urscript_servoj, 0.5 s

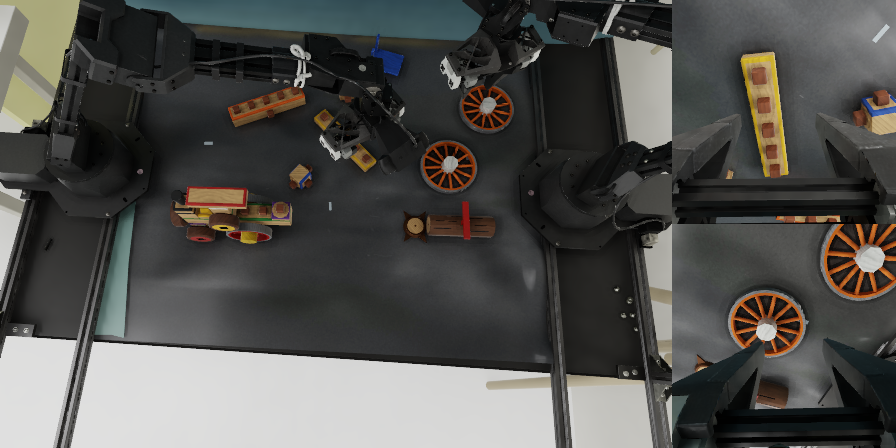R joints -32 -15 30 0 75 33, 140 -235 171, 0 0 -100, 42 -91 0, 42. L joints 6 35 -21 0 78 56, 57 -39 89, 0 2 -100, -65 76 2, 54. Camera -307 -14 811, 27 1 -96, 7 -100 1
servoj([-0.5522, -0.2649, 0.5267, 0.0015, 1.3009, 0.5815]) # right
rq_move(90) # right
servoj([0.1015, 0.6081, -0.3747, 0.0087, 1.3562, 0.9703]) # left
rq_move(43) # left

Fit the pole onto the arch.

servoj([-0.5604, -0.2644, 0.5275, 0.0017, 1.3029, 0.5783]) # right
rq_move(89) # right
servoj([0.1271, 0.6514, -0.3558, 0.0054, 1.2707, 0.9175]) # left
rq_move(42) # left
